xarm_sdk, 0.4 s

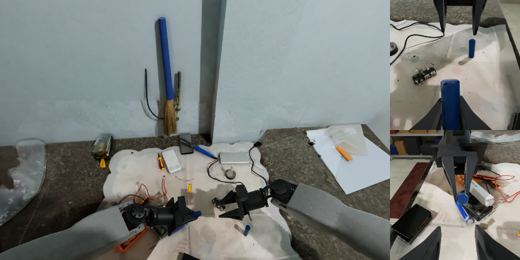R 418 -31 180, -15 93 -33, 99 16 0, 37. L 409 62 145, 17 -87 -46, -98 -20 0, 17. Base. Camera 159 60 850, 69 0 -72, 0 -100 0
right.set_servo_cartesian([417.8, -31.3, 179.7, -179.3, -70.8, 98.3])
right.set_gripper_position(347)
left.set_servo_cartesian([409.4, 62.2, 145.2, -179.8, -62.8, -78.9])
left.set_gripper_position(161)
base.move(0.0, 0.0, 0.0)

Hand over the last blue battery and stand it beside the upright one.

right.set_servo_cartesian([419.4, -16.5, 178.7, -180.8, -70.9, 99.5])
right.set_gripper_position(354)
left.set_servo_cartesian([403.6, 50.3, 144.8, -179.4, -63.7, -80.8])
left.set_gripper_position(31)
